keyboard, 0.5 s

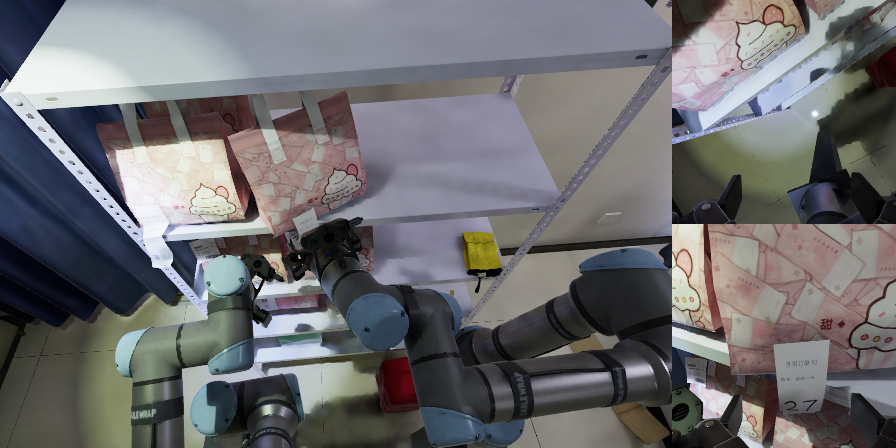R -80 656 404, -39 50 77, 89 0 45, 88. L -264 877 330, -16 97 15, 86 22 -47, 88. Camera 2126, -3 83 55, 100 4 0

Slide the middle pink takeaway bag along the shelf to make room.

R> a1 f3 w4
